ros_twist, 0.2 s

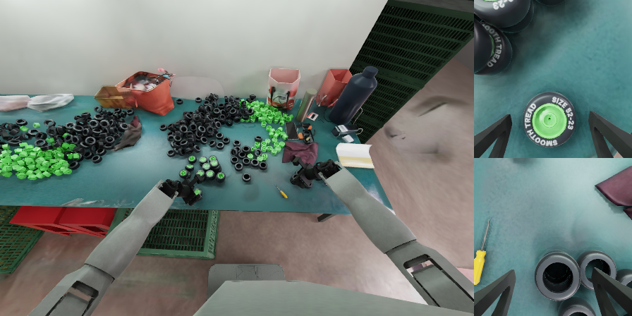R 572 -264 58, 30 35 -89, 75 -66 -1, 79. L 498 276 22, 27 -36 -89, -80 -60 0, 79. Base. Head 0 56. Camera 162 60 867, 55 0 -83, 0 -100 0

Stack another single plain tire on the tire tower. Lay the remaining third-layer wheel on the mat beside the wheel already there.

right_twist: {linear: {x: 0.013, y: -0.038, z: 0.126}, angular: {x: 0.03, y: -0.08, z: -0.01}}
right_gripper: {position: 0.073}
left_twist: {linear: {x: 0.000, y: 0.000, z: 0.000}, angular: {x: 0.00, y: 0.00, z: 0.00}}
left_gripper: {position: 0.080}
cmd_vel: {linear: {x: 0.000, y: 0.000}, angular: {z: 0.00}}
head: {pan: 0.00, tilt: 0.00}
